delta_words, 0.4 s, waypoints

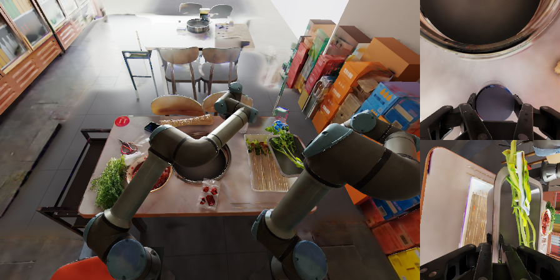R 488 791 581, -67 74 -10, -73 -68 -11, 11. L 152 932 899, 0 100 1, -61 0 79, 63. Camera 1036, 2 76 65, 100 -2 0

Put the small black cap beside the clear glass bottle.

R right 0 close 11 L down 20 tipnear 1 close 35
